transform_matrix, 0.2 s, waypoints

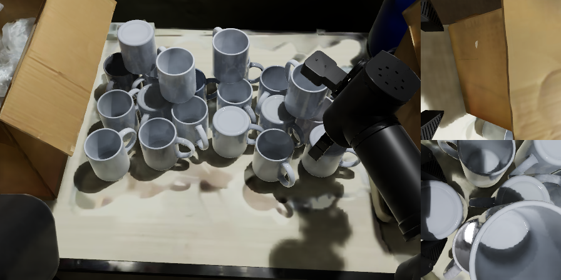R 491 -443 76, 12 12 -99, 73 -69 0, 81. L 265 336 137, 78 -24 -58, -28 -96 3, 108. Camera -2 -200 862, 54 1 -84, 1 -100 -1
right matrix: 0.677 0.725 0.122 0.491 0.715 -0.688 0.121 -0.443 0.172 0.005 -0.985 0.076; gripper: 0.081
left matrix: 0.565 -0.275 0.778 0.265 -0.141 -0.961 -0.238 0.336 0.813 0.025 -0.582 0.137; gripper: 0.108

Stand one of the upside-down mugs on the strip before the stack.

right matrix: 0.622 0.775 0.111 0.484 0.764 -0.632 0.129 -0.441 0.171 0.005 -0.985 0.086; gripper: 0.070
